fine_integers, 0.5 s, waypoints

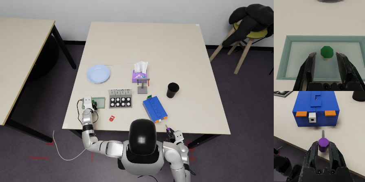R 162 -182 46, 85 35 -39, 38 -92 -1, 16. L 355 356 36, 81 5 -59, 6 -100 0, 35. Camera -117 40 1077, 48 0 -87, 2 -100 1
16203,-18247,4582,-24021,-4714,-15935,1648,35455,35595,3635,-27757,-913,-14140,3522

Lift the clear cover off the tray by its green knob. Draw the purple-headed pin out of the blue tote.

21830,-25904,4767,-25878,-3045,-15129,0,35346,35523,3871,-27757,-913,-14140,3596
